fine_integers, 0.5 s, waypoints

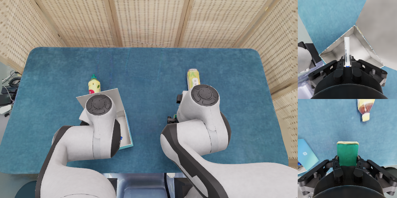R 301 -153 135, -6 0 -100, -15 -99 1, 53. L 290 163 92, -6 12 -99, 92 -37 -10, 15. Camera 158 -5 856, 36 -1 -93, -1 -100 1
30140,-15285,13488,31243,-2335,-879,5303,28978,16311,9197,-24987,-16778,-219,1507

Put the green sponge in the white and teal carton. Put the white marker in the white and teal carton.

30154,-15273,13485,31244,-2326,-900,1317,29104,15524,2745,-24891,-17038,374,360
